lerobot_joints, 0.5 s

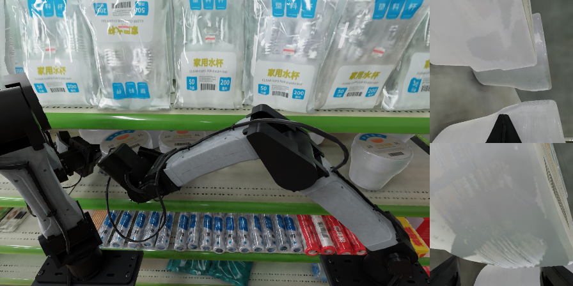R joints 78 141 107 -6 58 -28, 258 237 89, 91 23 -34, 40 -36 84, 62. L joints 41 84 16 40 60 -51, 308 385 99, 90 -36 -24, 12 -33 94, 0. Camera -251 32 512, 82 2 -57, 2 -100 0
{"right_j1.pos": 78.3, "right_j2.pos": 141.3, "right_j3.pos": 107.2, "right_j4.pos": -6.0, "right_j5.pos": 58.0, "right_j6.pos": -28.3, "right_grip.pos": 63, "left_j1.pos": 40.8, "left_j2.pos": 83.8, "left_j3.pos": 16.5, "left_j4.pos": 39.6, "left_j5.pos": 59.6, "left_j6.pos": -50.6, "left_grip.pos": 0}

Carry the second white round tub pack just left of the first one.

{"right_j1.pos": 81.3, "right_j2.pos": 133.9, "right_j3.pos": 101.0, "right_j4.pos": -4.1, "right_j5.pos": 47.1, "right_j6.pos": -24.9, "right_grip.pos": 64, "left_j1.pos": 48.5, "left_j2.pos": 78.8, "left_j3.pos": 16.6, "left_j4.pos": 24.7, "left_j5.pos": 71.8, "left_j6.pos": -38.6, "left_grip.pos": 0}
